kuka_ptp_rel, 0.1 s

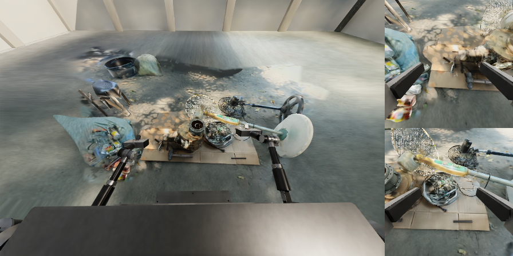R joints 109 -77 -87 -79 16 50 -6, 709 -421 505, 76 0 -65, -1 -100 -1, 82. L joints -82 -88 102 -101 13 47 -18, 645 415 463, 74 1 -67, 1 -100 0, 82. Torso joints 303. Base. Camera 148 0 1239, 62 0 -78, -1 -100 -1

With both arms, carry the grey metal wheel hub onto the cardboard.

SET_base({forward 4.7, left -2.5, turn_left 0.11})
